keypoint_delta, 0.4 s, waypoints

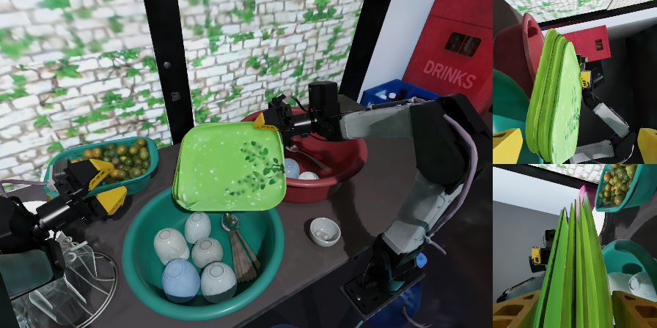R 31 393 565, -99 11 -11, 8 96 28, 45. L -275 390 381, 70 -7 71, 7 -98 -17, 81. Camera 651, 0 67 74, 100 0 0

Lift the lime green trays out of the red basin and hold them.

R441508425530528432518444404 L500500500501495499500504501
